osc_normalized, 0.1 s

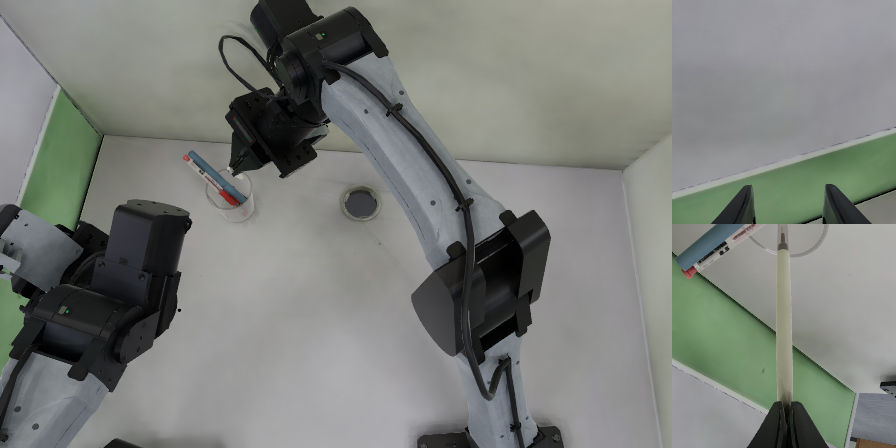R 368 83 213, -10 64 -76, -77 -54 -35, 4. L 255 308 254, 46 85 -25, 88 -47 2, 30. Camera 63 -19 765, 37 -2 -93, -7 -100 0

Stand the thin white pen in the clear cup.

[-0.004, 0.024, -0.003, 0.069, 0.058, -0.034, 1.00, -0.002, 0.000, -0.001, 0.000, 0.002, -0.004, 0.38]
